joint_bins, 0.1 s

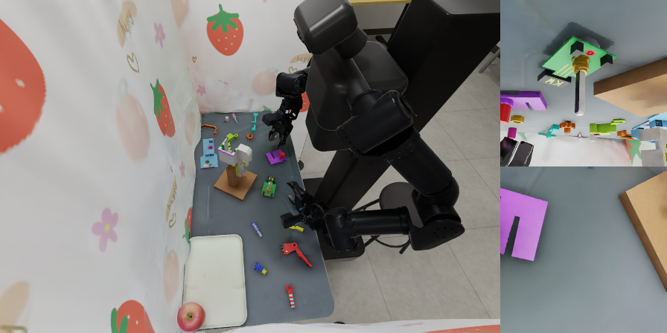R joints 42 -32 16 -148 -37 74 -26, 129 -144 83, 29 20 -94, 47 -88 -4, 50. L joints 51 26 3 -115 67 49 -26, 103 111 70, 32 -85 -42, 11 -40 91, 64. Camera 323 575 956, -5 -56 -83, -100 10 0

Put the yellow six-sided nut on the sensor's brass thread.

138 134 114 126 124 127 126 120 128 128 128 128 128 128 128 154
